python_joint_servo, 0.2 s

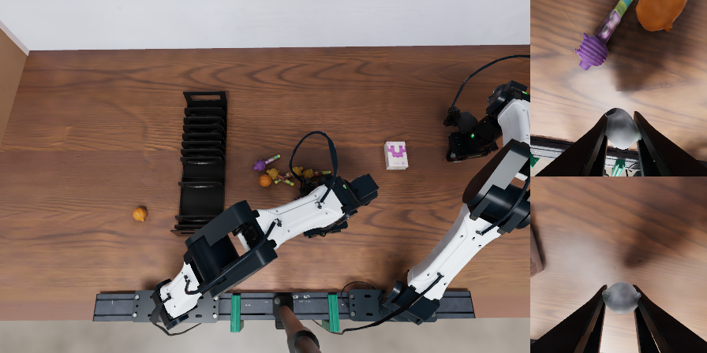R joints -29 134 107 -65 0 -41, 379 -473 45, -3 2 -100, 19 -98 -3, 29. L joints -60 121 87 -57 1 -72, 188 -87 51, -2 2 -100, 19 -98 -2, 31. Camera 19 36 899, 34 1 -94, 0 -100 -1
right.servo_j([-0.513, 2.335, 1.865, -1.143, 0.001, -0.716])
right.gripper.move(0.029)
left.servo_j([-1.040, 2.109, 1.515, -0.995, 0.024, -1.250])
left.gripper.move(0.031)

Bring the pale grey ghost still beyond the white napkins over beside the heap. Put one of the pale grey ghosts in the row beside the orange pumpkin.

right.servo_j([-0.492, 2.255, 1.804, -1.125, 0.000, -0.681])
right.gripper.move(0.025)
left.servo_j([-1.019, 2.043, 1.474, -0.990, 0.021, -1.214])
left.gripper.move(0.026)
